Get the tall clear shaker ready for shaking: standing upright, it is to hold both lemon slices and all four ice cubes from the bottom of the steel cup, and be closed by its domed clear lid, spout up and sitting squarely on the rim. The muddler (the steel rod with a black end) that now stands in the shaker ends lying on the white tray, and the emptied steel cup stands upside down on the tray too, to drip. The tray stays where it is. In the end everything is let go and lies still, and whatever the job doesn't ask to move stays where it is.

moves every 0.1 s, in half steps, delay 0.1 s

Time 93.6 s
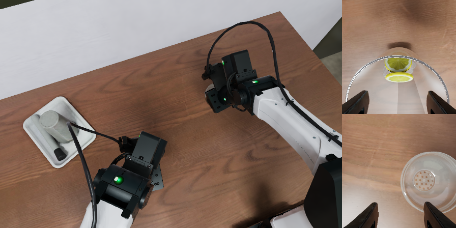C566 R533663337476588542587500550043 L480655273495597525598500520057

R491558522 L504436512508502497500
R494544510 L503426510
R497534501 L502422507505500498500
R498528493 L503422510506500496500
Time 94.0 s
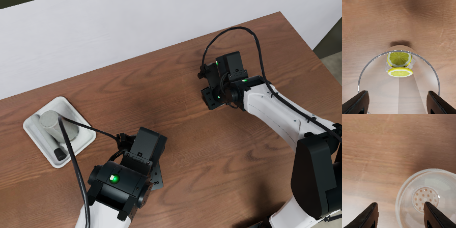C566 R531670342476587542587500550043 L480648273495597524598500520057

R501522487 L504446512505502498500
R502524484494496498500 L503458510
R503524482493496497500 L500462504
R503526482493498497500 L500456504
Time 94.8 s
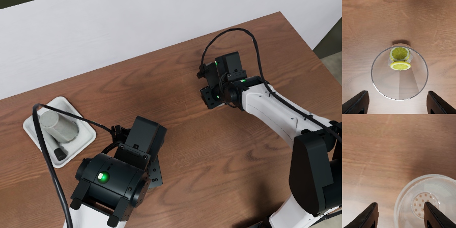C566 R531671343476587543586499550043 L480637272495597524598500520057

R503522482494498498500 L500464504503502499500
R501516486 L500470506
R499510491 L502476507
R498506495498498499494 L500480506
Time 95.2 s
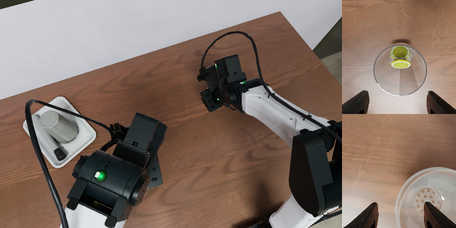C566 R531673341476588542586499551043 L480635272494597523598501520057

R499502497498500499494 L500482504
R498502499500500500488 L500480504
R498500499500500500488 L500482504
R499500497499500502488 L500484504
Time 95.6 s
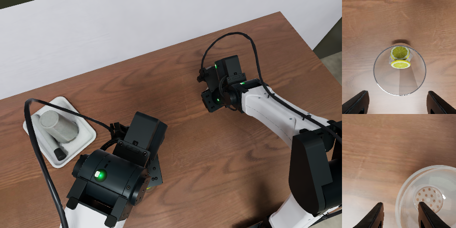C566 R531674341476588541586499551031 L480634273495597523598501520057

R500500500499500502488 L499492502
R500500500500500500488 L497496501
R498500499500500500490
R498500499500500500492
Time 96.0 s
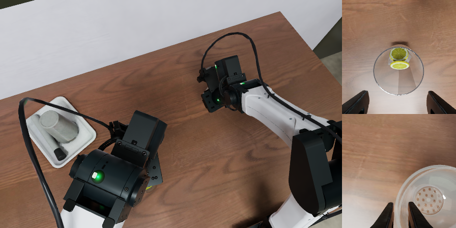C566 R531674341476588541586500551012 L481633273495597524598500520057

R500500500500500500494
R500500500500500500495
hold
hold
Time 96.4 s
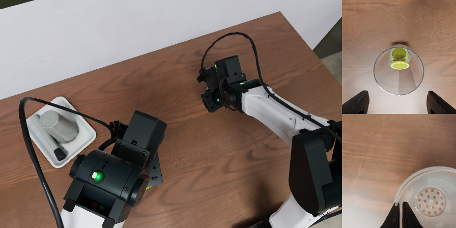C566 R531674341476588541586500551004 L481633273495597524598500519057

hold
R500500500500500500504
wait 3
R498470506504500501500 L489496496504494489500
R497440512509500504500 L476494495507490481500
R496424516511500504500 L469492490508488480500
R491412512512500509500 L476492491508490473500
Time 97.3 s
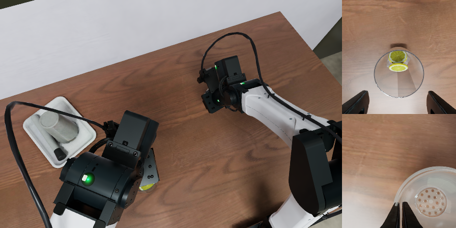C566 R532674340477589539586500551004 L478632274499596527597495522057

R487404506510500513500 L488496497511492468500
R474396494508500524500 L492500499509492465500
R463390490506502534500 L494498498508494462500
R451390483503504546500 L495496496509494461504
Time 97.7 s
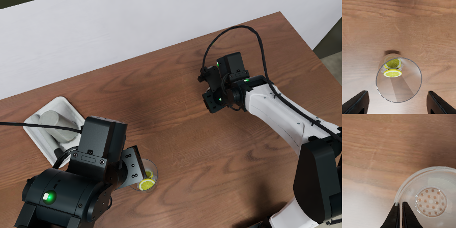C566 R530668337473589536586506551004 L474630275511593535594478528057

R444394478500506554500 L495496496509494461500
R443398469498506559500 L498496495509494461500
R445408459494504560500 L499496497510494459500
R444418450489504560500 L499496497510494459500
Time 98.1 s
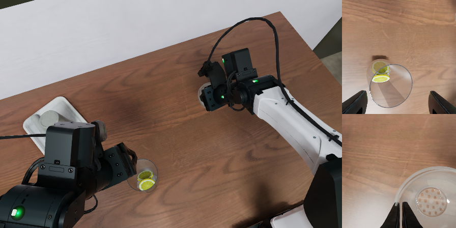C566 R523657333453581535583526549004 L472629277526586544587459529060

R441422449487502560500 L498496495510492457500
R441420447487502560500 L498494495509492456500
R442418445486502559500 L498494493507492455500
R444418441485502561500 L500494496509492456505
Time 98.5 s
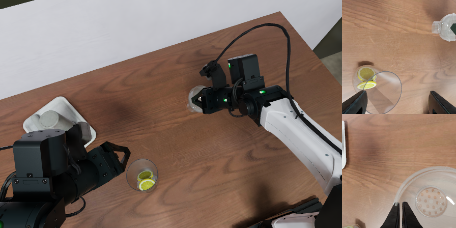C566 R515649327433567533573551546004 L469627279538576553576442529060

R442418439483500560500 L500494496509494454505
R444422435479500558500 L498494493507494454500
R446424434477500558500 L498492493506494453500
R448426435476500557500 L499492491506494453500
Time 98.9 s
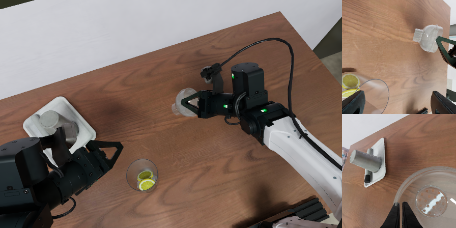C566 R507640320417545533555571543004 L466625281549562561561426527064

R453428434474500556500 L499492491507494454500
R454432437473500554500 L498492489506494453500
R457438440469500552500 L498494489504494452500
R458438443469500552500 L497494490504494452500
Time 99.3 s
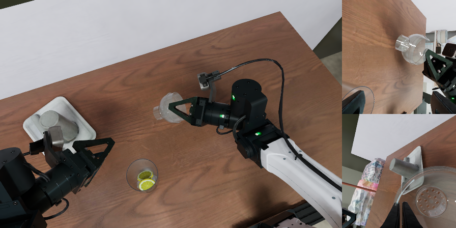C566 R498630312407520530531586540004 L463623283556546569544413522064

R461440446469502552500 L496498488502494451500
R466442455468504548500 L497500486499496452500
R474450468471508540500 L499504487498496456500
R479458481474510535500 L501506486496498462500
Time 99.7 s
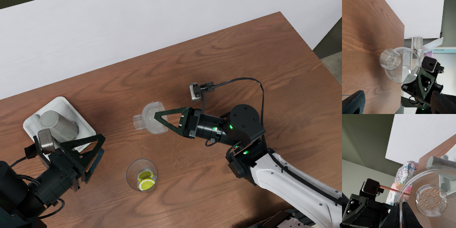C566 R490621301403496525505594533004 L461621285559528576526405514064

R490470494480510522500 L502510484490500470500
R492478499484510519500 L501508486491500475500
R494478500488508519500 L501504487495500479500
R491478496491506518500 L500506489497500481500
